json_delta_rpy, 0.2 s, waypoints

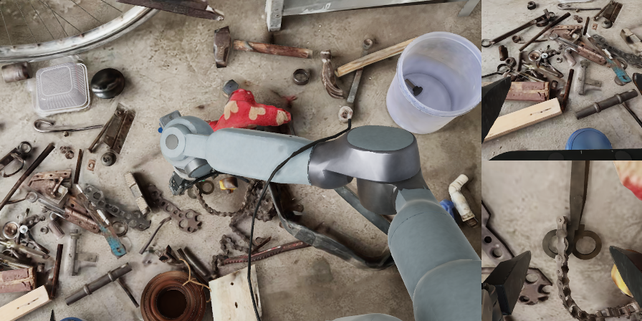R 451 -46 36, -2 1 -100, 7 -100 -1, 73. L 311 338 234, 80 -20 -56, -25 -97 -2, 101. Camera 124 -2 1334, 25 -11 -96, -42 -91 0

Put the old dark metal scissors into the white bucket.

{"right": {"position": {"x": 1.3, "y": -3.1, "z": 0.6}, "rotation": {"roll": -0.6, "pitch": 1.5, "yaw": 1.0}}}
